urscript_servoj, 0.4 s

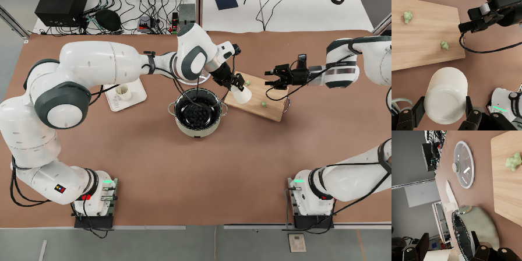R joints 24 7 -26 -142 89 108 -46, 480 -313 224, 18 93 -32, -24 -28 -93, 62. L joints -29 31 -30 -94 -26 144 -4, 392 -152 273, -15 -62 -77, -44 -66 61, 60. Camera -89 25 1037, 35 1 -94, 0 -100 -1
servoj([0.4169, 0.1166, -0.4546, -2.4758, 1.5449, 1.8818, -0.8037]) # right
rq_move(77) # right
servoj([-0.5138, 0.5422, -0.5198, -1.6420, -0.4453, 2.5188, -0.0773]) # left
rq_move(84) # left

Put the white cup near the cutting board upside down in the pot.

servoj([0.5585, 0.0941, -0.3543, -2.3805, 1.2828, 2.4034, -0.3124]) # right
rq_move(78) # right
servoj([-0.6001, 0.4598, -0.3988, -1.6254, -0.0930, 2.2079, -0.0965]) # left
rq_move(199) # left
